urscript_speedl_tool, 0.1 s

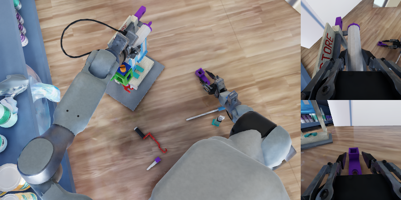R 268 1395 533, -53 31 79, 83 1 55, 50. L -62 1068 545, 30 72 63, 82 14 -55, 43. Camera 1433, 0 96 27, 100 0 0

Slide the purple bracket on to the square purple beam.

speedl(in_tool([0.001, 0.001, 0.033, 0.00, 0.00, 0.00]), a=5) # right
rq_move(129) # right
speedl(in_tool([0.000, 0.000, 0.000, 0.00, 0.00, 0.00]), a=5) # left
rq_move(255) # left
